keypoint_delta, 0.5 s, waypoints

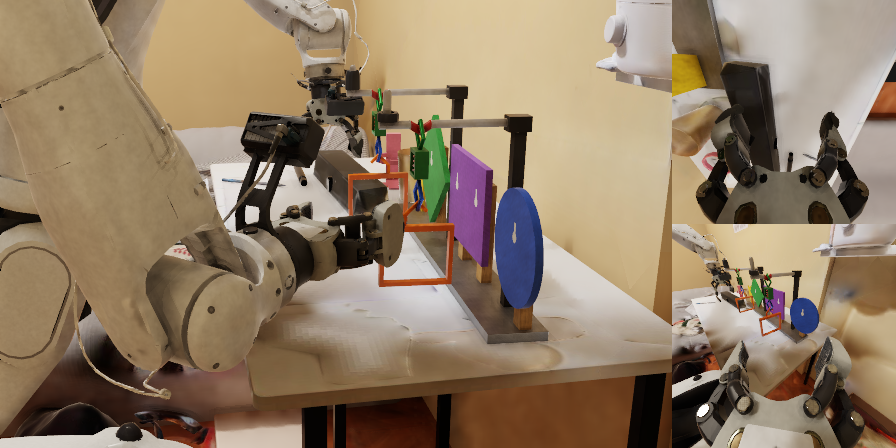R 20 230 775, 55 -7 83, 83 -2 -55, 100. L -12 338 1532, 7 97 -24, -98 1 -20, 97. Camera 445, 0 29 96, 100 0 0

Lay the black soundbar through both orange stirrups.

R500500500497499503504499498 L525496538486507542494509546
